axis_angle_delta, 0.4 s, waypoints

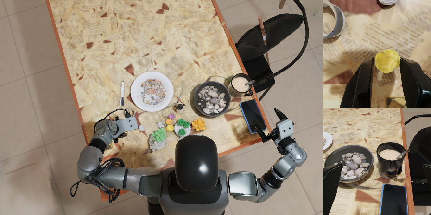R 243 -263 209, 85 44 -27, 45 -89 -4, 82. L 209 257 43, 12 -28 -95, -95 -31 -3, 25. Camera -29 98 1311, 26 1 -97, 2 -100 0

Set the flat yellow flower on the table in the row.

right position: 0.0 0.0 0.0; gripper: 8.2
left position: -3.2 5.9 -0.4; rotation: -0.13 -0.01 0.99 26.1; gripper: 0.0
